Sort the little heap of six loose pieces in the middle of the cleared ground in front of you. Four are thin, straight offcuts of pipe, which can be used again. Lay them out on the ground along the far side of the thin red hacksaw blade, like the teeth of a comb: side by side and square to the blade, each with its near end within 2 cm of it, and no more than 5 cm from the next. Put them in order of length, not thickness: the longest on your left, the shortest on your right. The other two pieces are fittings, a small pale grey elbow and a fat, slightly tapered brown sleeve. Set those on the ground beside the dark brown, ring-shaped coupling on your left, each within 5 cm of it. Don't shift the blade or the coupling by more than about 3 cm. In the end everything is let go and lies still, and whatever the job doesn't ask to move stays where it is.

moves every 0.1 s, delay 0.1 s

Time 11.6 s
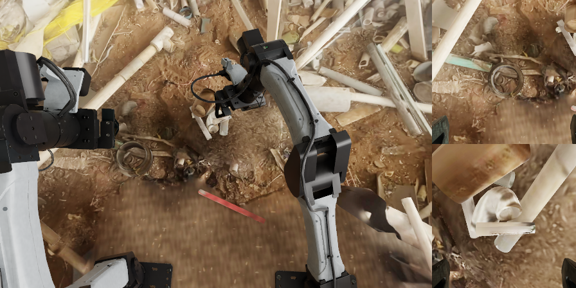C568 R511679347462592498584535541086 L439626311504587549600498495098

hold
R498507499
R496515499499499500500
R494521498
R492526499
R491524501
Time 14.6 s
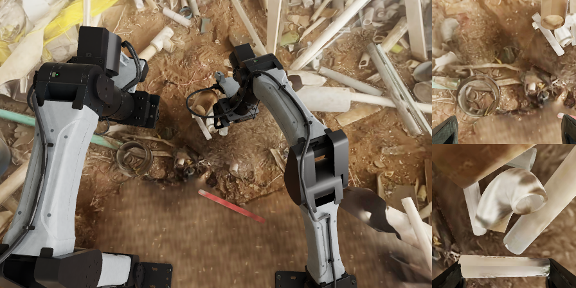C568 R508684339463593494582535544061 L458643327510594533598496481083

R520483462509486492490 L525516532498502500500
R520489466510485492490 L526518531497503499500
R520492468510485492490 L526519531497503499500
R520491470511484492490 L527520530496503499500
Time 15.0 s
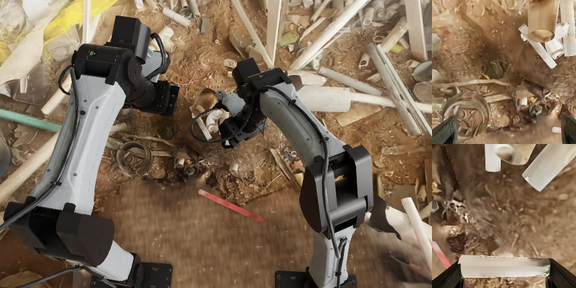C568 R513682324471595491578529556061 L467649337512595529597495477083

R520491469511484492490 L527520529495503499500
R520492468510484492490 L528520528495504499500
R520493468510484492490 L528523525494504498500
R521495468509484492490 L528525521493504498500
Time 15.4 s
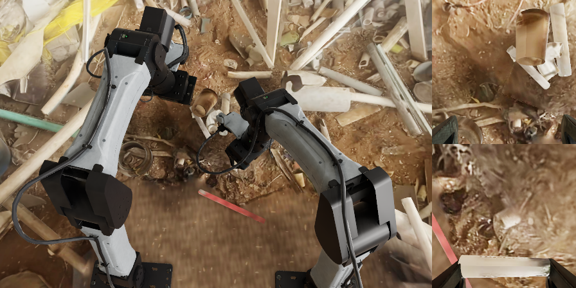C568 R518682312479597492570521569061 L475656348513596525596494472083

R521497468508484492490 L528526519492504498500
R521500468507484492490 L527528518492504498500
R521503468507484491490 L526531516492505497500
R521505469506484491490 L524532513492505497500
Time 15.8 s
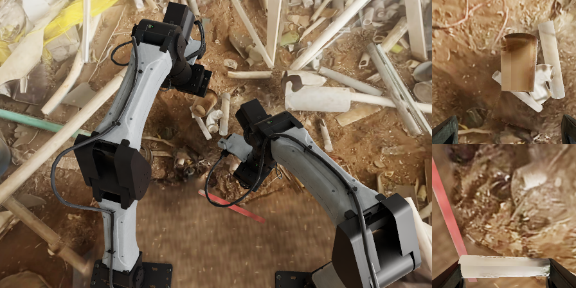C568 R523683299487599492559514580061 L484664356516597521594492468083

R518512475506486492490 L518531507492504498500
R515516483506489494490 L513528503493503499500
R512518488505491495490 L509525498494503499500
R509512495506493497490 L507518498495503499500
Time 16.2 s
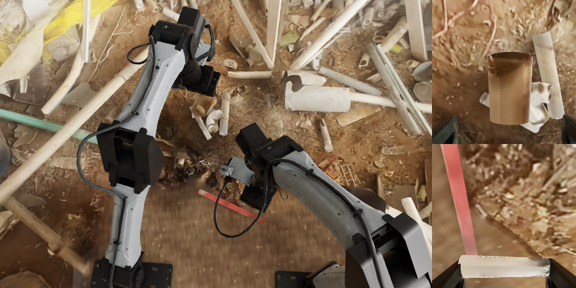C568 R528689289496600491548510587061 L489673361517597515593489466083

R505508501506496498490 L506515498496503499500
R503506505506498499490 L506516498496502500500
R502507506505499500490 L505514498497502500500
R503507504504499499490 L505512498498502500500
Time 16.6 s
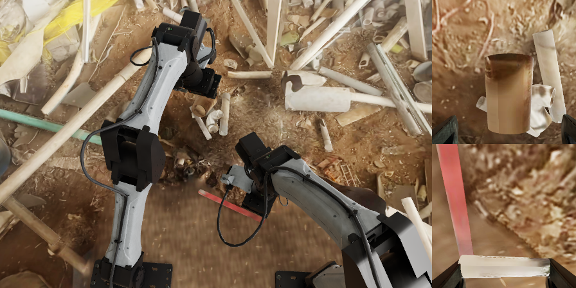C568 R529693288497600493545507589061 L489676361518598513593488466083

R503508503503499499490 L504512498
R503507502503500498490 L504512496497502500500
R504508502 L503509496497502500500
R504508501 L503508496497501500500
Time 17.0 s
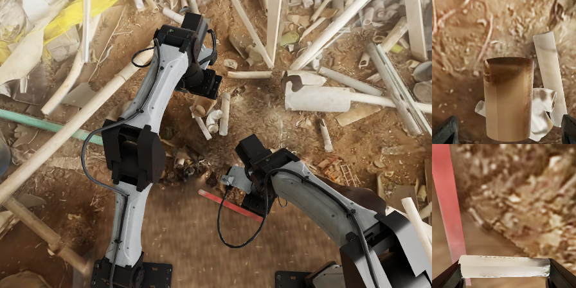C568 R529696288496600495544506590061 L490677361518597513593488465083

R504507501 L503508496497501500500
R504505501 L503507496497501500500
R504503501 L503507496497501500500
R504501500 L503507496497502500500
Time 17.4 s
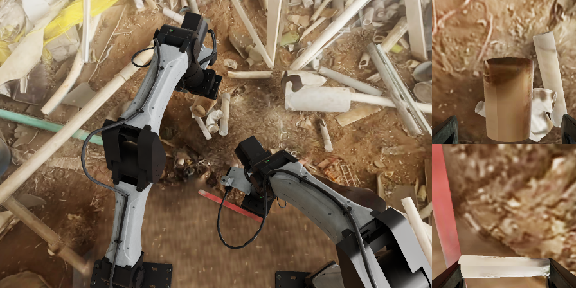C568 R528697289496600496544505590061 L490677361518597513593488465083

R505501500 L503507496497501500500
R505501499 L503507496497501500500
R505501499 L503507496497501500500
R505501499 L503507496497501500500
R505501499 L503507496497501500500
R505501499 L503507496497501500500
R505501499 L502506496
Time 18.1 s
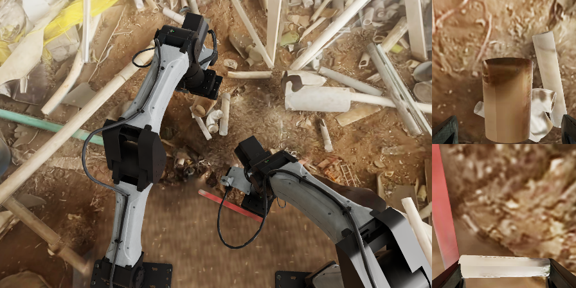C568 R529698289497600496544505590061 L490678361518598513593488465083

R503500499 L501503497
hold
hold
hold
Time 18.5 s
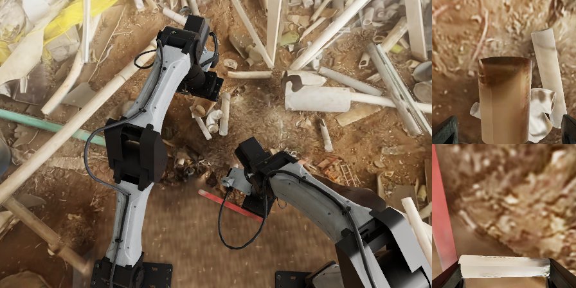C568 R529698289498600497544504590061 L491679360518598511593487465083

L498507499
L497515500498501500500
L498521501
L501520506
L503524506502500500500
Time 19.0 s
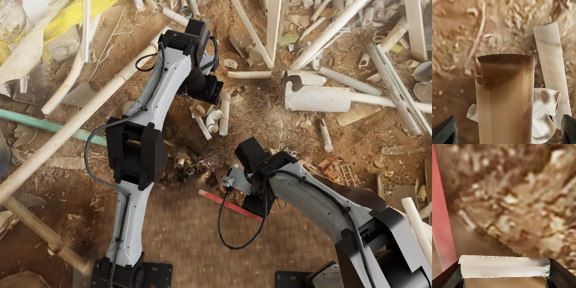C568 R529698289498600497544504590061 L491684359518598508592486464083

L503526508
L503524508503500499500
L505518510505500499500
L505515509505500499500
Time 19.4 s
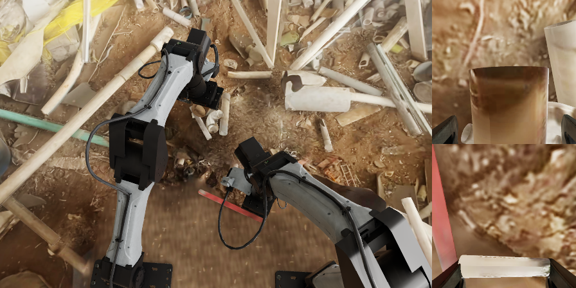C568 R530698289499600497544504590061 L491691360518598508592486464083

L504512506504500499500
L504510504
L503509503
L502505502
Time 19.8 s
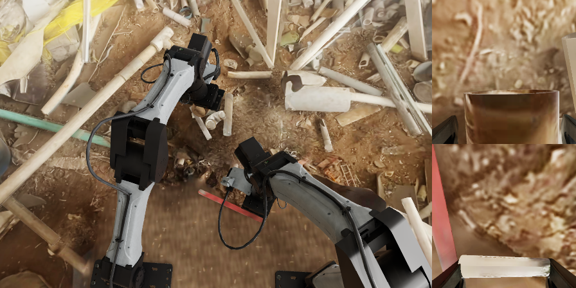C568 R530698289499600497544504590061 L492695361519598511592486464083

L501504503
L500504502
L500504502
L500503502501499500460
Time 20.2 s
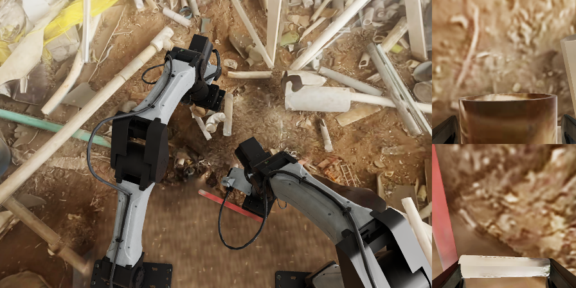C568 R530698289499600497544504590061 L493696362519598511592486463083

L499503501501499500460
L499503501501499500460
L499502501501499500460
L499491500501499500460
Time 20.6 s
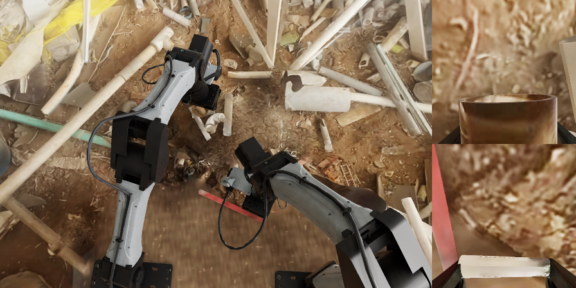C568 R530698289499600497544504590061 L493696362519597512592486463055

L499480500501499500460
L495467494
L492455489
L490451485504499500490
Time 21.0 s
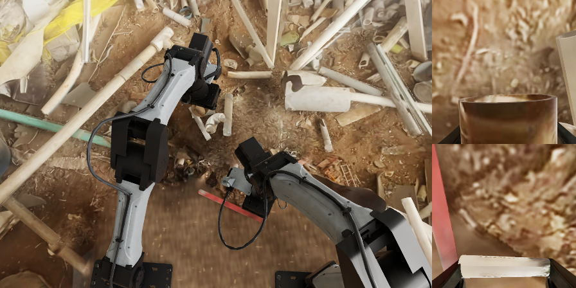C568 R530698289499600497544504590061 L492693360519598510592486463055

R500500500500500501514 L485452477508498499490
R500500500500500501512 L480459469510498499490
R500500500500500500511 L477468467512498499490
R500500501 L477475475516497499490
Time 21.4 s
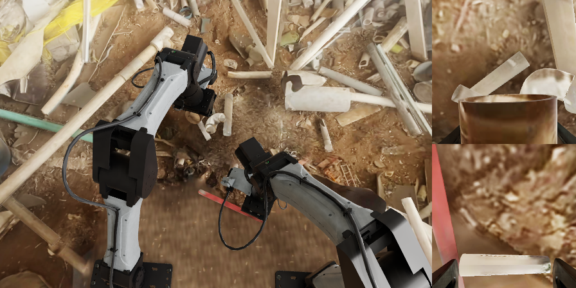C568 R530698288498600497544504590072 L488685348518598509592486463042

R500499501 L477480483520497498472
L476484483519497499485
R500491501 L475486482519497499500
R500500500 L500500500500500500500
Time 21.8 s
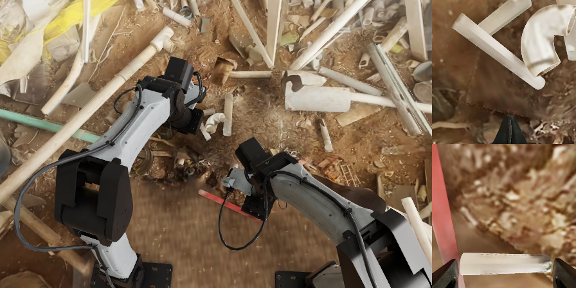C568 R530698288499600496544504590072 L482683335520596517592488464000

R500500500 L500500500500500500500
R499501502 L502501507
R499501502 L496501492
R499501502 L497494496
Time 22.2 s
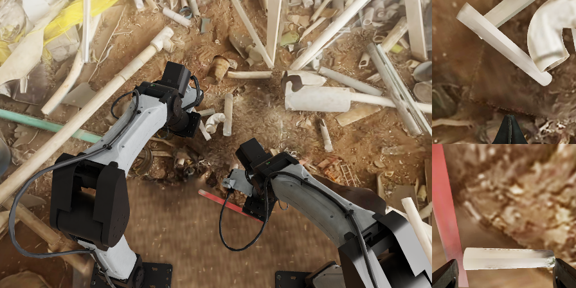C568 R530697287499600496544504590072 L481685335519597517593488464000

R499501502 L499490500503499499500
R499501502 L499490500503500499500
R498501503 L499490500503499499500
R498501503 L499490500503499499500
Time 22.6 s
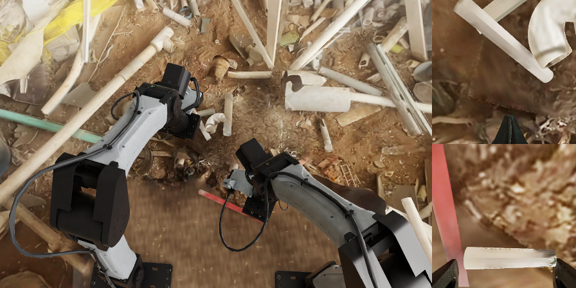C568 R530697287499600496544504590072 L481685334519597516593488464000

R498501503 L499492501503500499500
R498501503 L500495503
R499501502 L501496504502500499500
R499501502 L501496504
L501496504
L501496504
L500496505
L500496504
L500496504
L500496504
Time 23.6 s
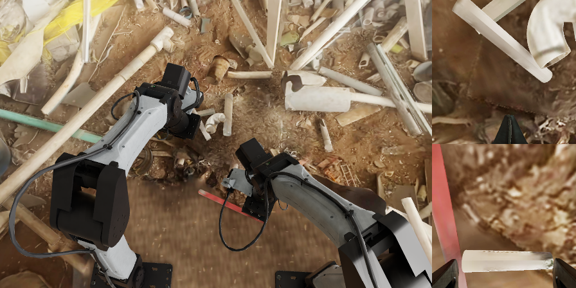C568 R530697288499600497544504590072 L481685334519597516592488464000

L500496504
L500496504
L500496504
L501496504
L501497503
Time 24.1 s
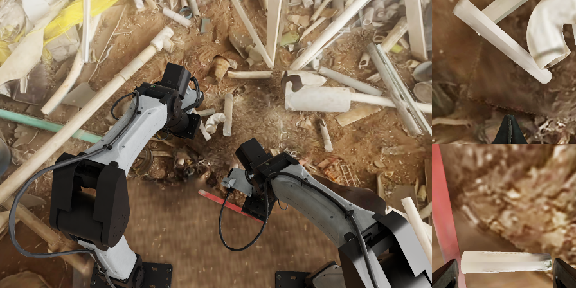C568 R530697288498600497544503590072 L481685335519597517592488464000

L500497502
L500498502
L500498501
L500498501
L500498502
L500498501
L500498501
L500498501
L499498501
L499498501
L500498501
L500498501
L500498501
L500498501
L503496510502500501540
L506493520503500501540
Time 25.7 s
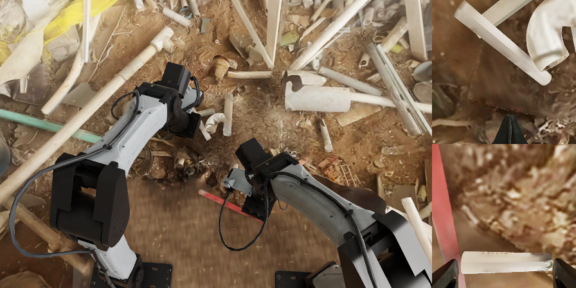C568 R530698288498600497544504590072 L481684336520596518592488464014

L509491532505500501540
L510494535504500502540
L509498530502500503532
L509498531501499504514
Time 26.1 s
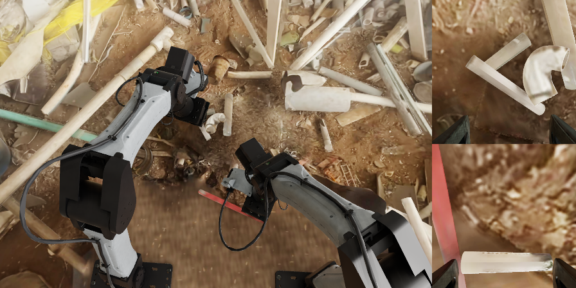C568 R530698288498600497544504590072 L485680347522594525592489462071

L508498532502499504500
L507498530501499504500
L507500530501499504500
L507501531501499505500
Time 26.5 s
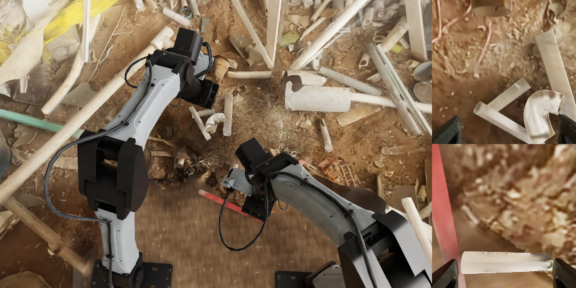C568 R530698288498600497544504590072 L490676359522593530592491461078

L507502529501499505500
L507507528501499505500
L506510525500499505500
L505512523500499505500
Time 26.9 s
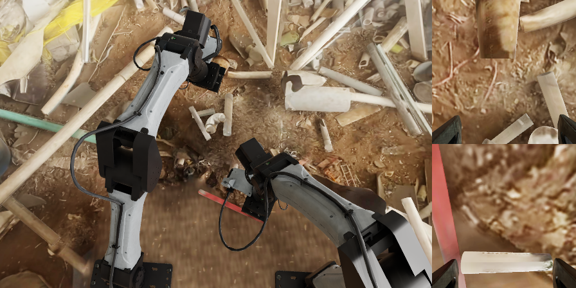C568 R530698288498600497544504590072 L494674372521591536592494461078

L502513515499499504500
L500518508498499504500
L499520504498499504500
L500521504499499503500
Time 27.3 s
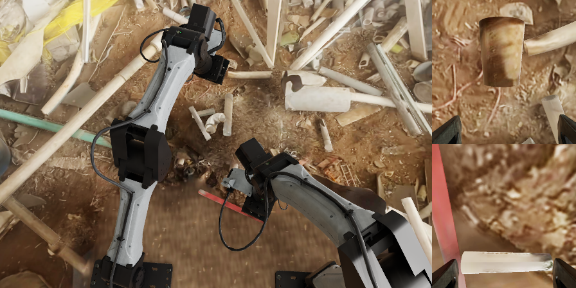C568 R530698288498600497544504590072 L496676378520590538592496461078

L500520505500499503500
L501519506
L501520505
L500522504498499503500
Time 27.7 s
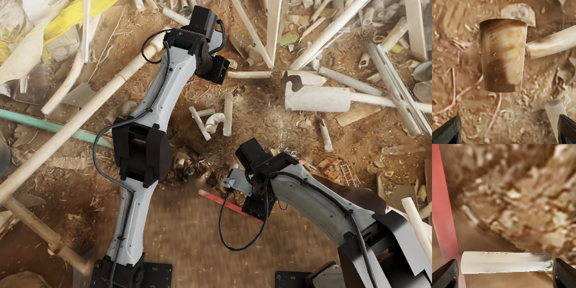C568 R530698288498600497544504590072 L496677380520590539592497461078

L500524503497499503500
L500522503497499503500
L499515502498499503500
L499510500499499503500
